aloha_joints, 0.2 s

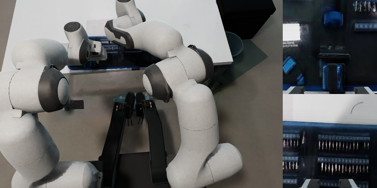R joints 14 44 6 -82 -4 127 65, 691 -15 85, 1 3 -100, 0 -100 -3, 21. L joints -3 26 -2 -120 0 145 42, 581 199 51, -1 -2 -100, -4 -100 2, 55. Camera 2 -49 983, 37 -2 -93, -8 -100 -1
[-0.046, 0.449, -0.036, -2.089, 0.002, 2.530, 0.741, 0.70, 0.248, 0.768, 0.104, -1.432, -0.063, 2.220, 1.141, 0.27]

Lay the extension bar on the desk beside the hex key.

[-0.053, 0.458, -0.032, -2.076, 0.023, 2.536, 0.717, 0.70, 0.339, 1.016, 0.074, -1.038, -0.096, 2.096, 1.238, 0.27]
